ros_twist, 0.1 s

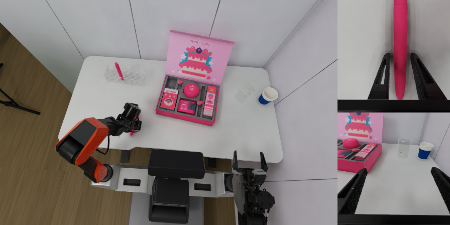R 117 -332 149, 100 0 4, 0 -100 8, 100. L 266 201 12, 47 -7 -88, -16 -99 0, 32. Camera -35 13 907, 39 1 -92, 7 -100 2

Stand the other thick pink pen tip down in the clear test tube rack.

right_twist: {linear: {x: 0.000, y: 0.000, z: 0.000}, angular: {x: 0.00, y: 0.00, z: 0.00}}
right_gripper: {position: 0.100}
left_twist: {linear: {x: 0.045, y: -0.012, z: 0.012}, angular: {x: 0.10, y: 0.64, z: 0.02}}
left_gripper: {position: 0.032}
